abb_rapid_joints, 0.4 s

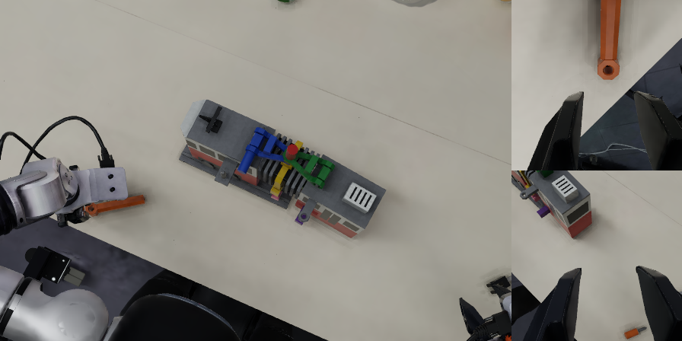R joints -117 -126 88 -8 57 44 73, 230 -282 259, 53 49 -69, 68 -73 0, 41. L joints -85 110 -100 -39 -50 58 -33, 150 285 58, -1 2 -100, -81 -58 0, 37. Camera 105 -42 946, 23 10 -97, 40 -92 0
T_ROB_R: MoveAbsJ [-117.0,-126.2,88.4,-7.9,57.0,43.8,72.6], vmax, fine, tool0;
T_ROB_R: g_MoveTo 40.5;
T_ROB_L: MoveAbsJ [-84.9,109.8,-100.0,-38.5,-50.5,58.0,-32.6], vmax, fine, tool0;
T_ROB_L: g_MoveTo 37.5;

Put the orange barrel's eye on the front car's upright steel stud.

T_ROB_R: g_MoveTo 41.3;
T_ROB_L: MoveAbsJ [-81.6,105.5,-103.2,-35.1,-53.6,53.7,-25.2], vmax, fine, tool0;
T_ROB_L: g_MoveTo 37.7;
